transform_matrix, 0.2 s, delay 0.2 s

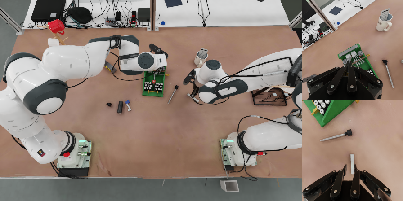R 324 -270 59, -3 3 -100, 77 -64 -4, 30. L 485 10 191, 51 -11 -85, -53 -82 -21, 6. Camera -88 20 1054, 35 1 -94, 0 -100 -1
right matrix: 0.638 0.770 -0.028 0.324 0.770 -0.637 0.026 -0.270 0.002 -0.038 -0.999 0.059; gripper: 0.030
left matrix: 0.677 -0.533 0.507 0.485 -0.561 -0.820 -0.113 0.010 0.476 -0.208 -0.854 0.191; gripper: 0.006

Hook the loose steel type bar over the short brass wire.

right matrix: 0.624 0.781 -0.003 0.321 0.781 -0.624 -0.001 -0.283 -0.002 -0.001 -1.000 0.060
left matrix: 0.846 -0.109 0.521 0.523 -0.087 -0.994 -0.065 -0.003 0.525 0.010 -0.851 0.151; gripper: 0.000
